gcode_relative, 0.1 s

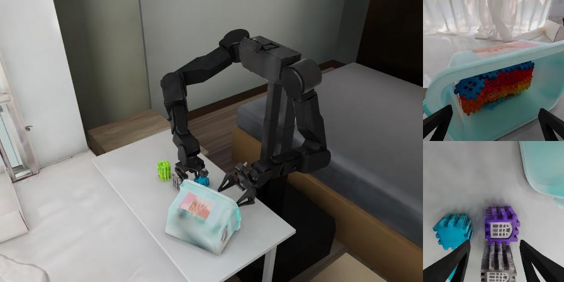R 442 73 77, 0 2 -100, 99 11 1, 62. L 414 296 139, 94 -1 -33, -2 -100 -2, 99. Camera 1037 1097 1081, -47 -68 -56, -83 56 0

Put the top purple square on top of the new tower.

T1 G91 G1 X2.0 Y0.9 Z-5.6 A0.0 B0.0 C0.0 S62.8
